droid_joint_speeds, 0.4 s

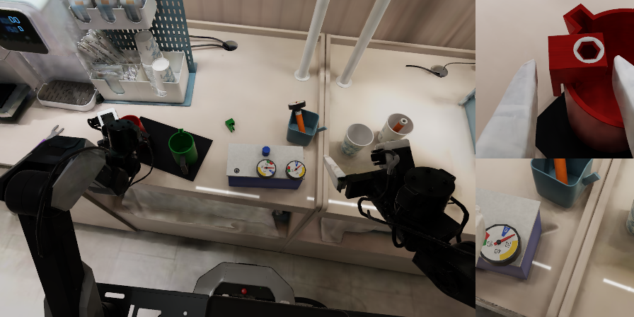R joints 30 84 -41 -20 -13 2, 354 -177 259, 86 26 -43, 29 -96 0, 95. L joints -2 124 -41 -54 31 -14, 460 405 94, 73 49 -47, 53 -85 -6, 42. Camera 69 30 762, 45 4 -89, 10 -100 0

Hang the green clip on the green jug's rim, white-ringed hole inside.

[0.00, 0.00, 0.00, 0.00, 0.00, 0.00, 0.02, 0.00, 0.00, 0.04, -0.05, 0.00, 0.00, 0.54]
